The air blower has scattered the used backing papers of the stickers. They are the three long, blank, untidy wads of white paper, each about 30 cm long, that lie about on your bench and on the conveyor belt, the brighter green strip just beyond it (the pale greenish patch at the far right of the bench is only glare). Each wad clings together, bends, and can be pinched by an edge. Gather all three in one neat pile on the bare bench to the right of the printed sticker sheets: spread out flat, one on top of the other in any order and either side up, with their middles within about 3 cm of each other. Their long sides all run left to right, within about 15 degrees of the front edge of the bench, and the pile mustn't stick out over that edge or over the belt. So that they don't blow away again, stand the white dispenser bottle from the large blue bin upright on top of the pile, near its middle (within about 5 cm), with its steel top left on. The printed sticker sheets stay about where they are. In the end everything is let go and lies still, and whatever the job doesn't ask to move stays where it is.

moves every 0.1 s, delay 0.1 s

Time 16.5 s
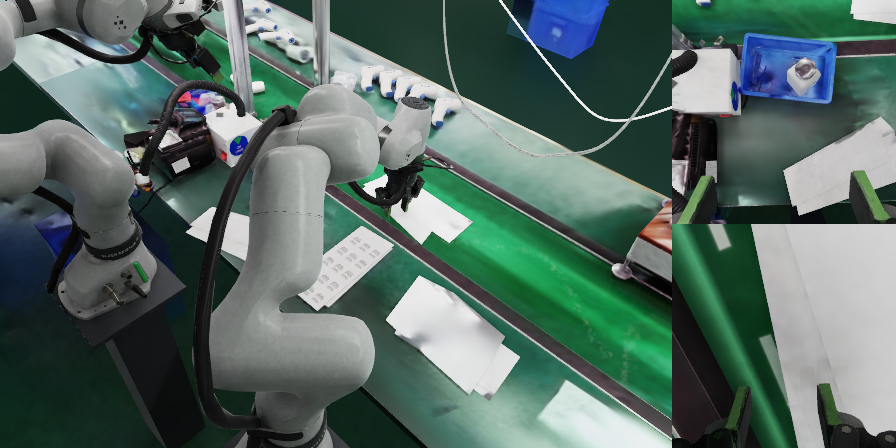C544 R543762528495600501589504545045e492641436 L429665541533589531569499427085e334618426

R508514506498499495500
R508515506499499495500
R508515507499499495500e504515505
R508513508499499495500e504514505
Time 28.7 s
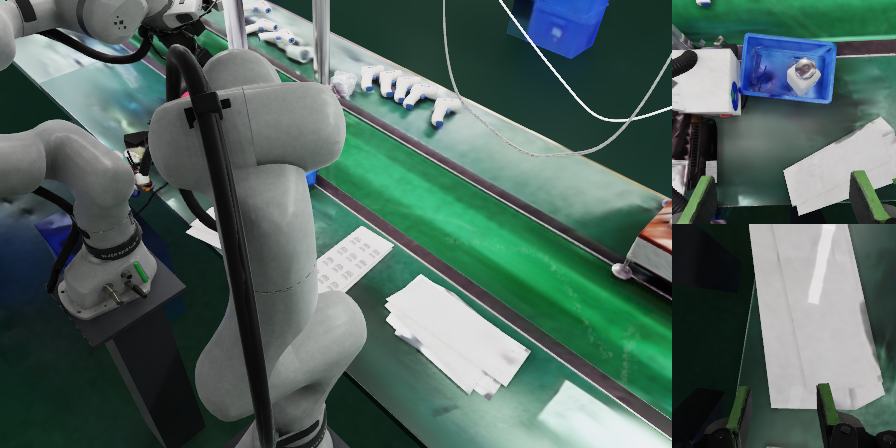C544 R446725490481597513554499584044e475596386 L429665541533589531569499427085e334618426

R464509529500496502500
R476509518500497502500
R483508511
R488507506
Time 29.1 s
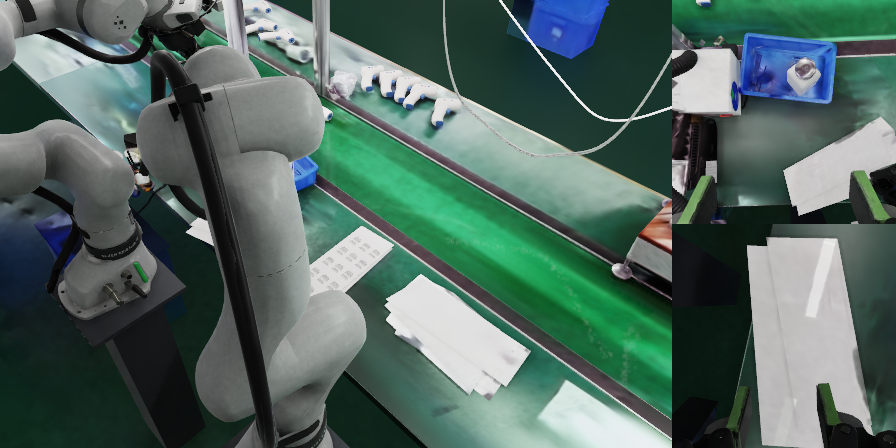C544 R438725498481597513550498586044e470599393 L429665541533589531569499427085e334618426

R490507503
R491506501
R491507501
R493506501
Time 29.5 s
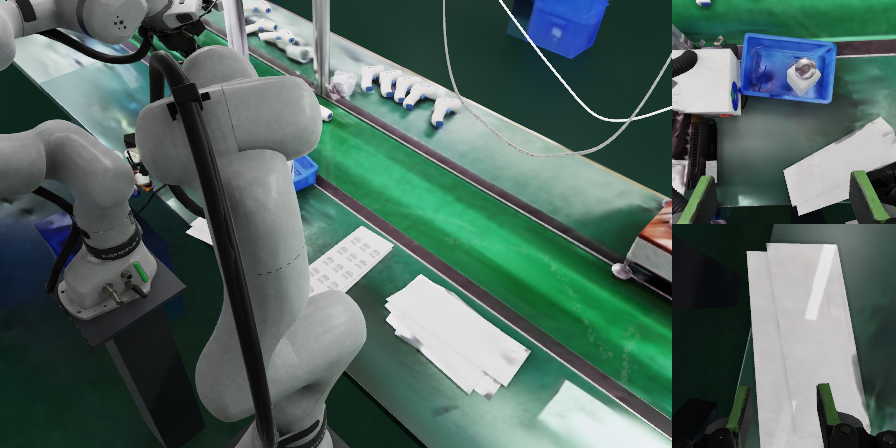C544 R437726499480597513550499587044e469599394 L429665541533589531569499427085e334618426

R495505502
R498503502
R501501502
R502499501
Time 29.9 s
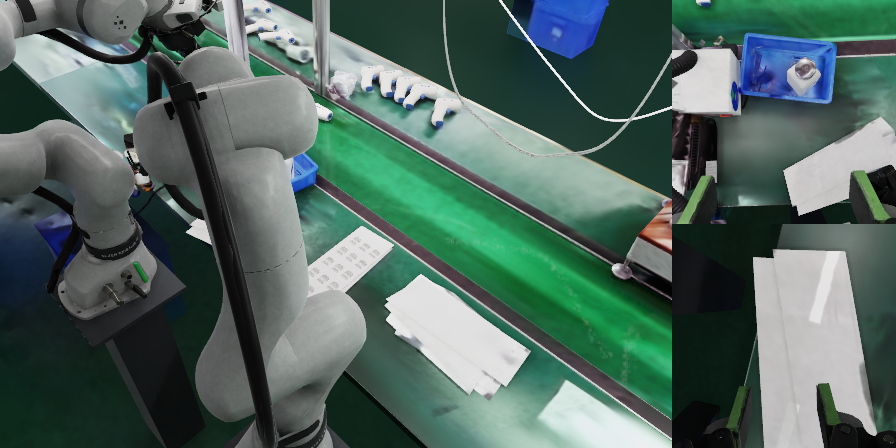C544 R435727499479597512549500587044e468600395 L429665541533589531569499427085e334618426

R502498501
R501498500
hold
hold
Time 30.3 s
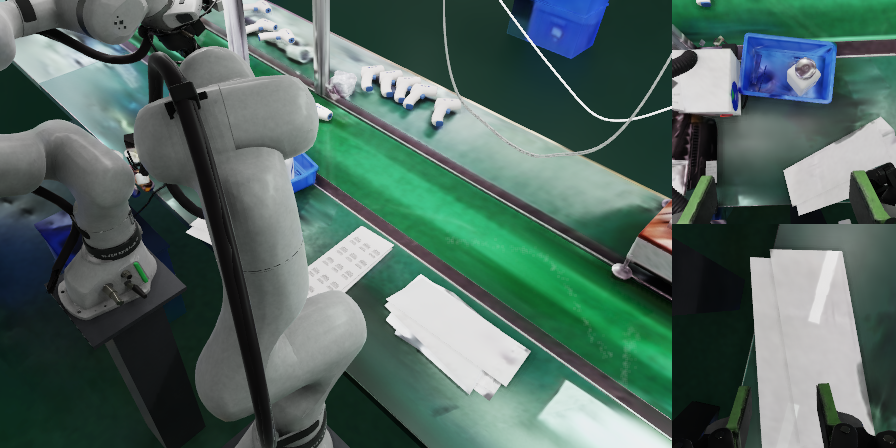C544 R435727499478597513549500587044e468600395 L429665541533589531569499427085e334618426

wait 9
R501500499
R501501498
R501501498
R501506497499500498500
R501511495498500497500
R500524491496500494500
R500536488495500490500
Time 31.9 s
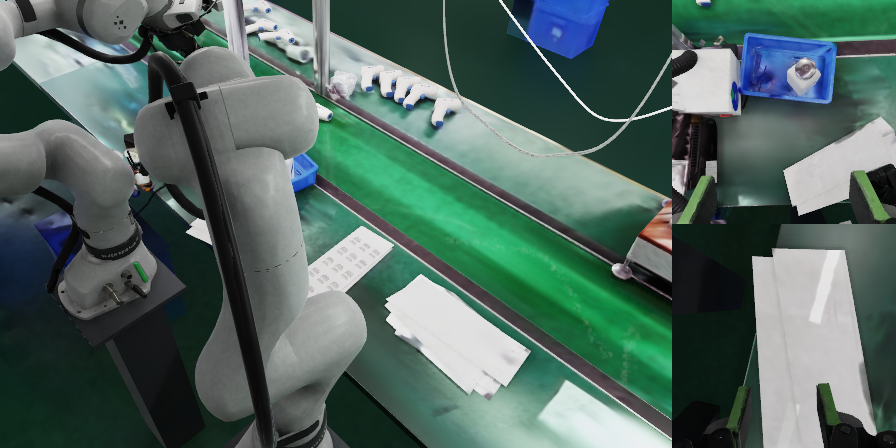C544 R435728498479597512549500587044e468600395 L429665541533589531569499427085e334618426

R498547486493501487500
R497553486493501486500
R497550489494501486500
R499546494495501488500
